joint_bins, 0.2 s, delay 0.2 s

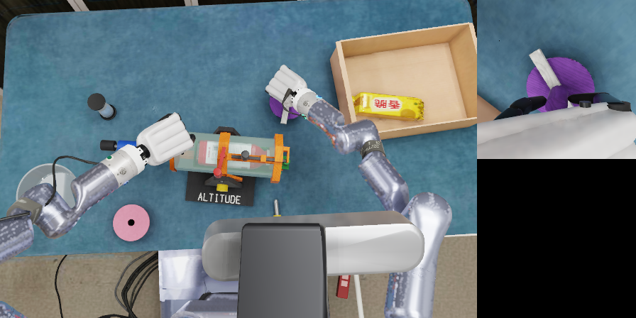R joints 60 -98 54 -44 97 18 -228, 563 -140 62, -12 -12 -99, 66 73 -17, 26, tips -31 82 145, -33 121 145, -39 82 102, -49 85 83, -67 89 77. L joints -64 -47 -6 -108 84 30 24, 416 144 225, 1 0 -100, 40 -92 0, 22, tips 38 82 140, 43 120 138, 48 81 97, 58 84 76, 74 85 68. Camera 220 1 1124, 17 0 -99, -3 -100 0

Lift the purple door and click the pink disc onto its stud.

129 144 126 112 124 136 147 0 128 128 128 128 128 128 128 128 128 128 128 128 128 128 128 129 128 128 128 130 128 126 118 129 124 130 128 133 129 128 128 128 128 128 128 128 128 128
